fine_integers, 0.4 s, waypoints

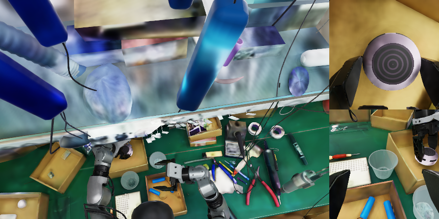R 248 1 150, 13 94 -31, 99 -14 -1, 81. L 400 141 43, 20 -41 -89, -85 -52 4, 64. Camera 30 -29 1053, 49 -3 -87, -9 -100 -2
24767,104,15038,-15612,-13490,-11241,8118,40026,14088,4267,24668,-13694,5593,6431

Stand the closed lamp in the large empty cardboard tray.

24764,90,15036,-15610,-13493,-11239,8180,40196,14032,2725,24906,-14074,5443,5206
